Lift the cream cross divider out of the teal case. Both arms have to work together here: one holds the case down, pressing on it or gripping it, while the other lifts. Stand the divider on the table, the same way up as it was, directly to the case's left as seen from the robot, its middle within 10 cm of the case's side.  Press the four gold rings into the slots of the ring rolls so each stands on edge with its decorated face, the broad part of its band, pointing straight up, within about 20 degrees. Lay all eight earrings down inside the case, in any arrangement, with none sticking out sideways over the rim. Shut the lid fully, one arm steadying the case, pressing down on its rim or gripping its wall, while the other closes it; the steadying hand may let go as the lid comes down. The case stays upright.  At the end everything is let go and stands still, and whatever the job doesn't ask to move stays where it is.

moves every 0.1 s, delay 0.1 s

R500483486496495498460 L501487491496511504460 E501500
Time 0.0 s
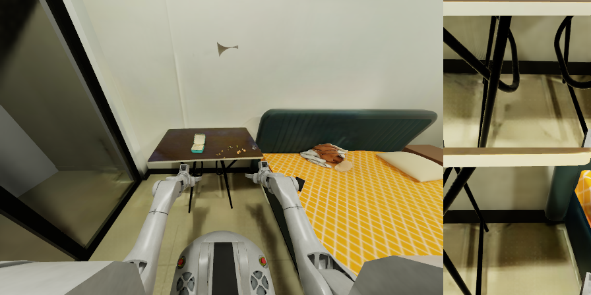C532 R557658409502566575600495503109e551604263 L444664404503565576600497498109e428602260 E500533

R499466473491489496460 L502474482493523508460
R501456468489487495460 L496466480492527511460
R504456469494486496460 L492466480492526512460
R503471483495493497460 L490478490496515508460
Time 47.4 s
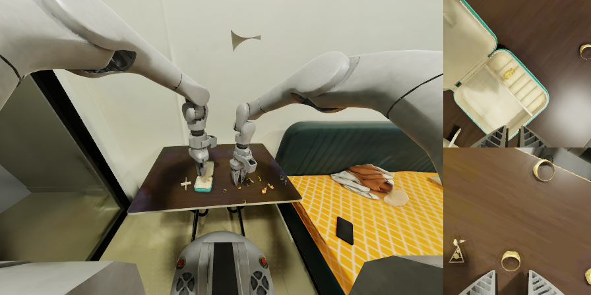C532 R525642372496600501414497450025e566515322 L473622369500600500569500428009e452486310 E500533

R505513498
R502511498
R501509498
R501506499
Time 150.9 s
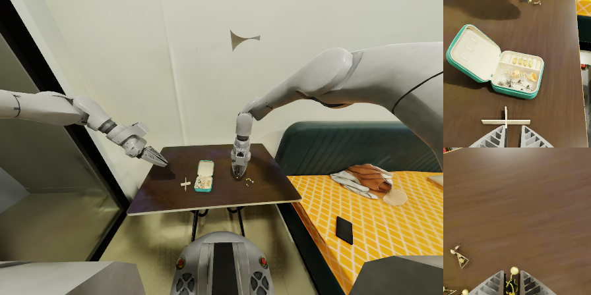C532 R519633378498600503403497524010e565511322 L430602369560579512520499402010e388498279 E500533

R446501489500520499500
R445502487500520499500
R444502487500520499500
R444503486500519499500
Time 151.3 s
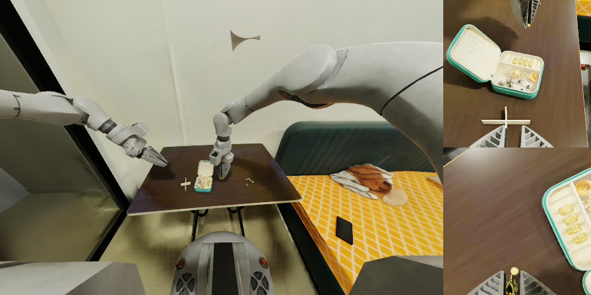C532 R496633374499600503414497551010e553513321 L430602369560579512520499402010e388498279 E500533

R444502488500519499500
R445502488500518500500e463531495
R453507489500512500500e469535494
R466513491499507500500
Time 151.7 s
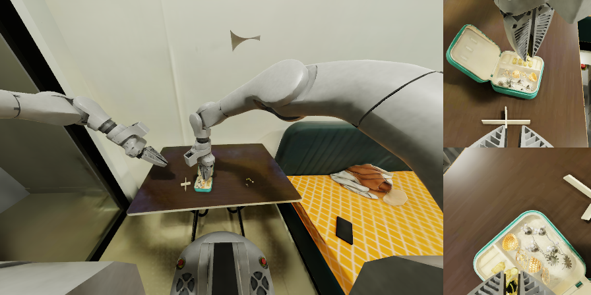C532 R475633370500600504429497570010e540521319 L430602368560579512520499402010e388498279 E500533

R480517493
R491520495
R499517498
R500514499
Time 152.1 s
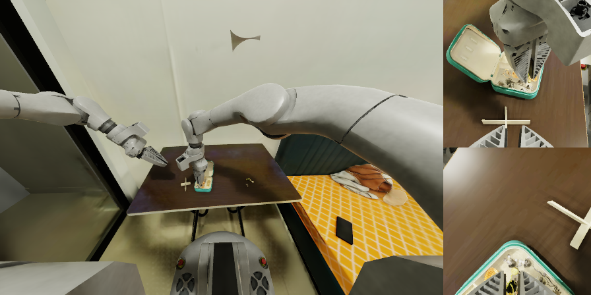C532 R470639369500600504430498572010e535530318 L430602368560579512520499402010e388498279 E500533

R499508499e500513499
R499503499e500509499
R501502498
R502502498
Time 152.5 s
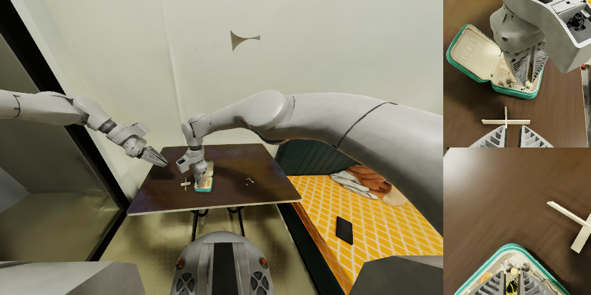C532 R469641369500600504430497571010e535533317 L430602368560579512520499402010e388498279 E500533

R501501498
hold
hold
hold
R500501499500500500514
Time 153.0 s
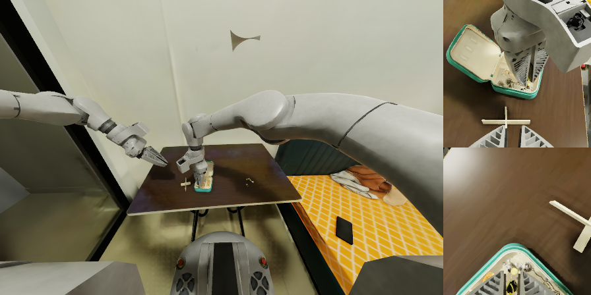C532 R470641369500600504430497572010e535533317 L430602368560579512520499402010e388498279 E500533

R500501499500500500505
hold
hold
hold
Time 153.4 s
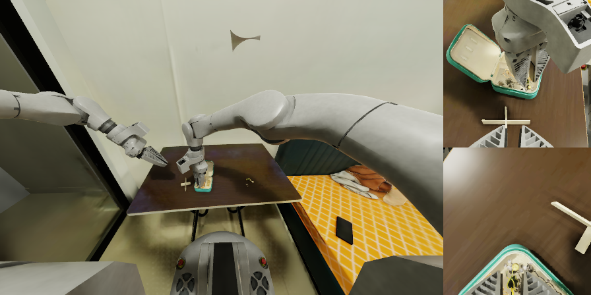C532 R470641368500600504430498572015e535532318 L430602368560579512520499402010e388498279 E500533

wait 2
R500487501
R500474501
R522479506500505500500
R544491511500509500500
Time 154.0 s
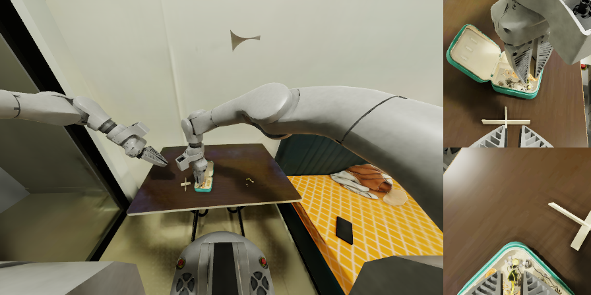C532 R472636368500600503431498573015e539528319 L430602368560579512520499402010e388498279 E500533

R556497515500511499500
R557497515500512499500e542484508
R555498514500512500500e542487505
R555498514500512501500
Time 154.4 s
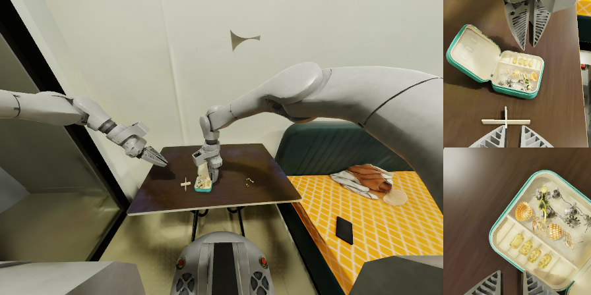C532 R494636374501600503443498582015e554520322 L430602369560579512520499402010e388498279 E500533

R556498514500512500500
R555498513501512500500
R555499513501512500500
R556499513500512500500
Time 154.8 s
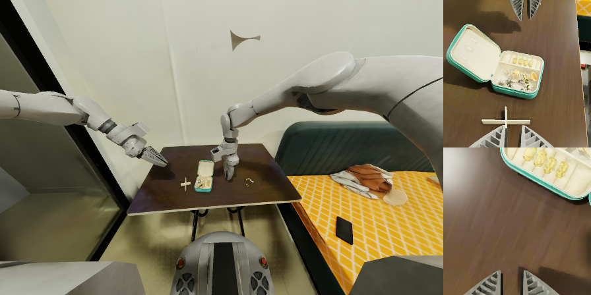C532 R516636379502600503457498590015e568516322 L430602369560579512520499402010e388498279 E500533

R554498513500511500500
R554499512500511501500
R550501511500510501500
R547503511500510500500
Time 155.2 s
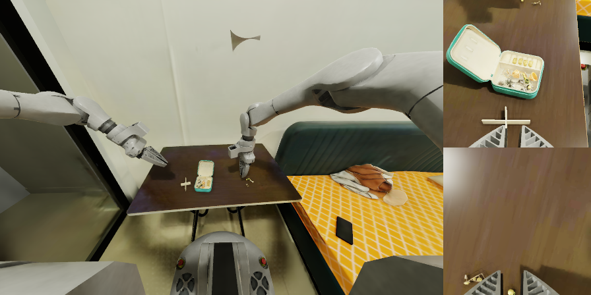C532 R537636384502600503471498596015e579515320 L430602369560579512520499402010e388498279 E500533

R533506509500506500500
R521511505
R510509501
R505504499
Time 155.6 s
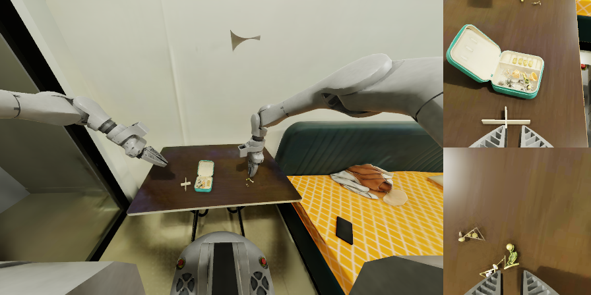C532 R546639387502600503476498597015e584517319 L430602369560579512520499402010e388498279 E500533

R502501499
R502501500
R502501500
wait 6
R503500496500512500517
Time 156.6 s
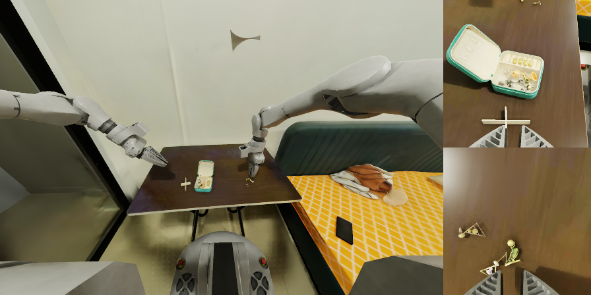C532 R547639387502600503477498597015e584518319 L430602369560579512520499402010e388498279 E500533

R506500493500524500517
R507498492501529500510
R508497493501529500500
R509498493500525500500
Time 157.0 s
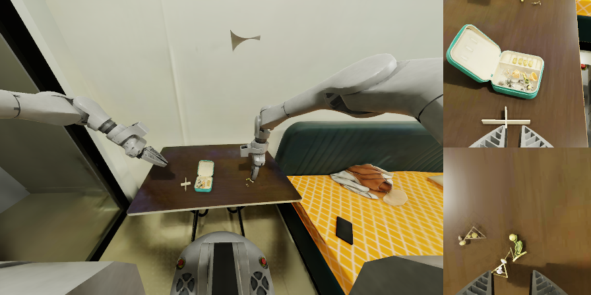C532 R550639384503600502514498599031e585517319 L430602369560579512520499402010e388498279 E500533

R508498494500522500500
R505500495500517500500
R504500495500512500500
R501500497500506500500
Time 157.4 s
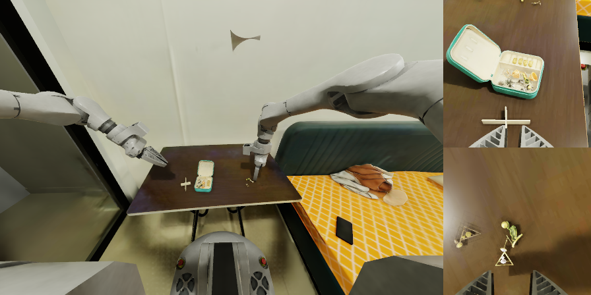C532 R553639383503600502538497593031e586518319 L430602369560579512520499402010e388498279 E500533

hold
R497500499
R497500499
R497500499
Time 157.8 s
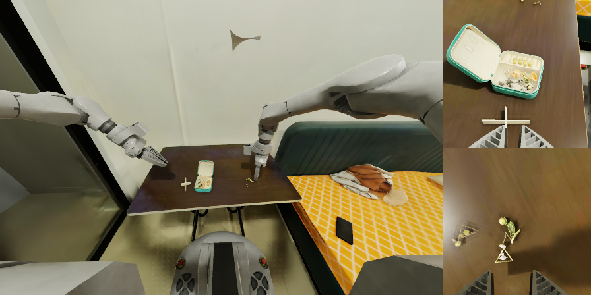C532 R553639383503600501539497592031e587518319 L430602369560579512520499402010e388498279 E500533

R499500499
hold
R493504503500499500500
R486508506500498500500
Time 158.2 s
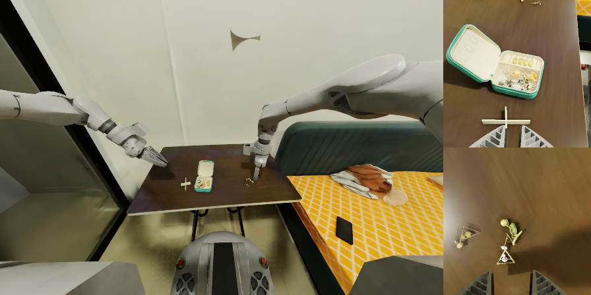C532 R552639383503600501539497592031e585519319 L430602369560579512520499402010e388498279 E500533

R483511507500497500500
R483512508500497500500
R489511505
R496510502
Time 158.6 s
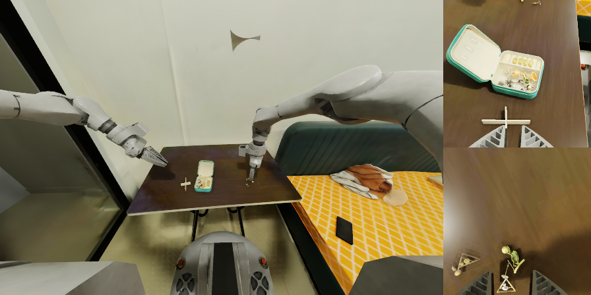C532 R546644385503600501536498593031e581523321 L430602369560579512520499402010e388498279 E500533

R500508501
R500506502
R500504503
R500502503
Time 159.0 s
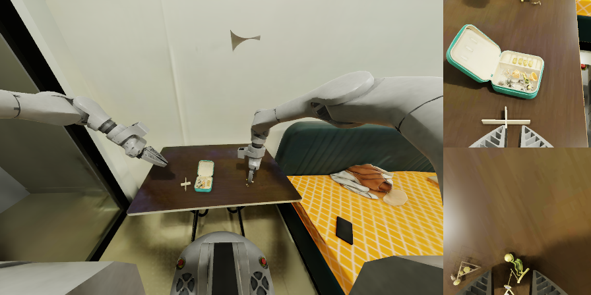C532 R546646384503600501536498593031e580525321 L430602368560579512520499402010e388498279 E500533

R500501503
R500500503
R501499503
R501499502
R500499502
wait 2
R500500501500500500495
R500500501500500500495
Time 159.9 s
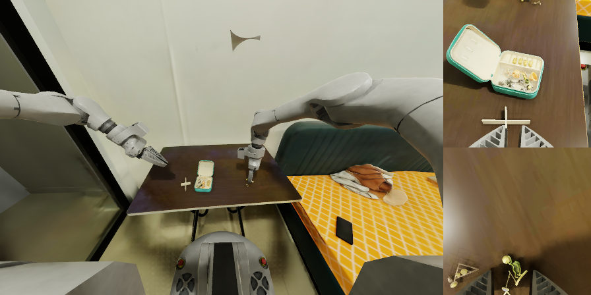C532 R546647385503600501536498593030e580525321 L430602368560579512520499402010e388498279 E500533

R500500500500500500492
R500500499500500500492
R500500499500500500492
R500500500500500500492
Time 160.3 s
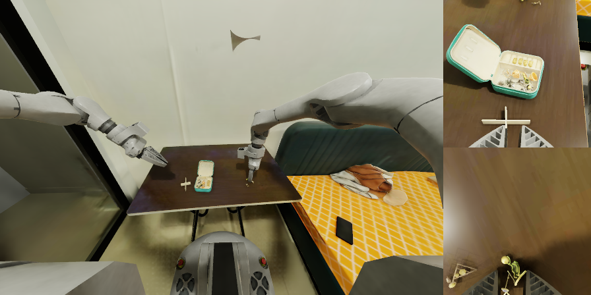C532 R546647385503600501536498593016e580525321 L430602369560579512520499402010e388498279 E500533

R500500500500500500492
R500500500500500500494
R500500500500500500495
R500500500500500500495
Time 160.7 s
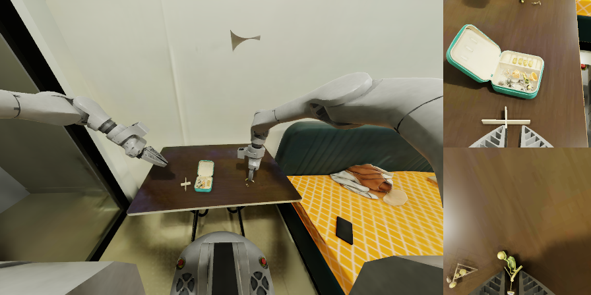C532 R546647385503600501536498593007e580525321 L430602369560579512520499402010e388498279 E500533

R500500500500500500495
R500500500500500500495
R500500500500500500495
R500500500500500500506
hold
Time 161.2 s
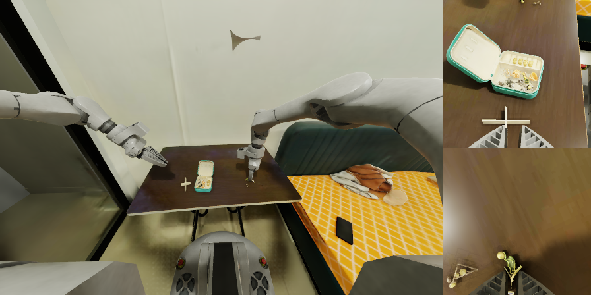C532 R546647385503600501536498593007e580525321 L430602368560579512520499402010e388498279 E500533

R500496499
R500493499
R501481499
R501472498
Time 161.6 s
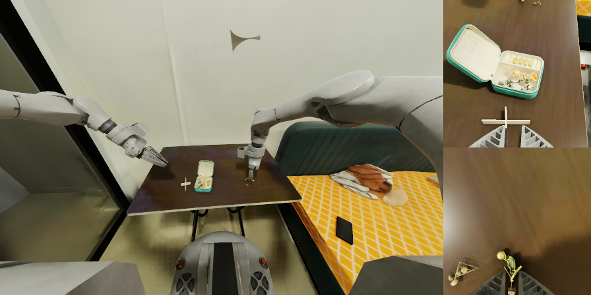C532 R546644385503600502536497593007e581523321 L430602368560579512520499402010e388498279 E500533

R507474497
R514480494
R515487494
R512491496
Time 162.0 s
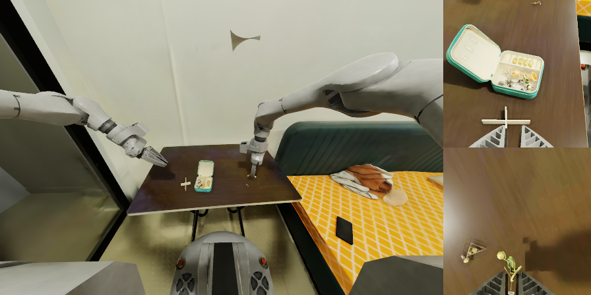C532 R549635383503600502536497593007e584517319 L430602369560579512520499402010e388498279 E500533

R507496497
R504499498
R503500499
R503500499
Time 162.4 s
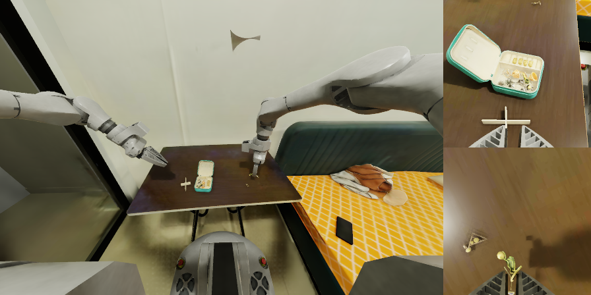C532 R550634383503600502536498593007e586515319 L430602369560579512520499402010e388498279 E500533

R503500499
R502501499
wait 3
R479500498500491500500
R458500495500482500500
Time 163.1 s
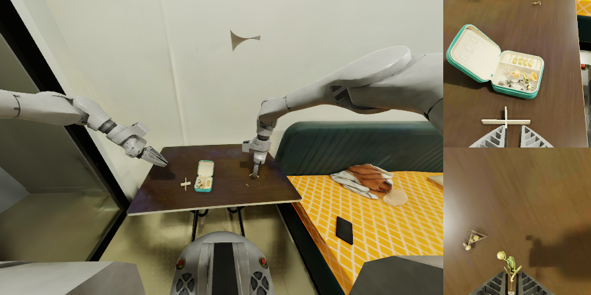C532 R547634382504600502529497596007e583515319 L430602369560579512520499402010e388498279 E500533

R443500492499477501500
R441498493499476501500
R441499492500477501500
R441499492500477501500
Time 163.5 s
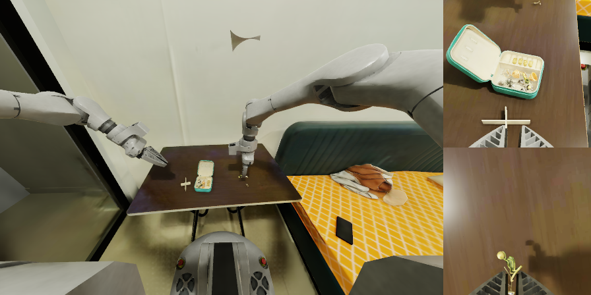C532 R528634380503600503501497600007e574514321 L430602369560579512520499402010e388498279 E500533

R441500491500477501500
R441501492501477501500
R442501491501476501500
R442500490502475501500
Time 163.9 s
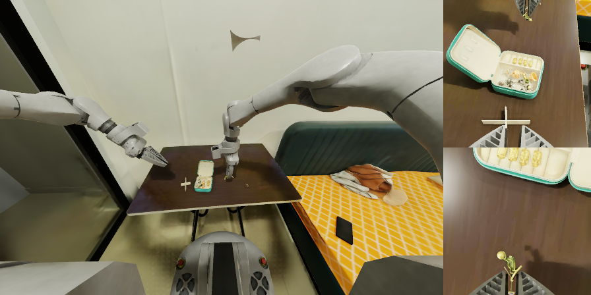C532 R506634377502600505468496595007e562515322 L430602368560579512520499402010e388498279 E500533

R442500491502476502500
R442501490502476502500
R444502490502478502500
R445502489502479502500
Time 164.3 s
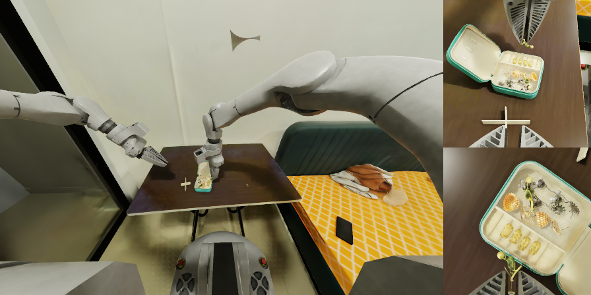C532 R482633374497600510437491577007e550518322 L430602368560579512520499402010e388498279 E500533

R455505491502487502500
R464509492502494502500
R480514496
R490516498e497520500
